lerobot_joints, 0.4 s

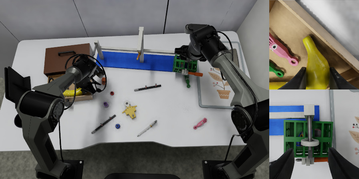R joints 17 108 -94 -13 63 28, 434 -202 181, 37 -5 -93, -12 -99 1, 45. L joints -14 117 -75 23 62 15, 356 275 41, -5 33 -94, -65 -73 -21, 30. Camera 3 -5 844, 40 4 -92, 0 -100 -4
{"right_j1.pos": 17.3, "right_j2.pos": 107.6, "right_j3.pos": -94.3, "right_j4.pos": -13.3, "right_j5.pos": 63.0, "right_j6.pos": 27.6, "right_grip.pos": 45, "left_j1.pos": -14.2, "left_j2.pos": 116.9, "left_j3.pos": -74.6, "left_j4.pos": 23.3, "left_j5.pos": 61.6, "left_j6.pos": 15.3, "left_grip.pos": 30}

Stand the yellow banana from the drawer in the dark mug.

{"right_j1.pos": 17.3, "right_j2.pos": 107.6, "right_j3.pos": -94.3, "right_j4.pos": -13.3, "right_j5.pos": 63.0, "right_j6.pos": 27.6, "right_grip.pos": 46, "left_j1.pos": -13.7, "left_j2.pos": 108.8, "left_j3.pos": -74.0, "left_j4.pos": 22.6, "left_j5.pos": 63.8, "left_j6.pos": 17.3, "left_grip.pos": 0}
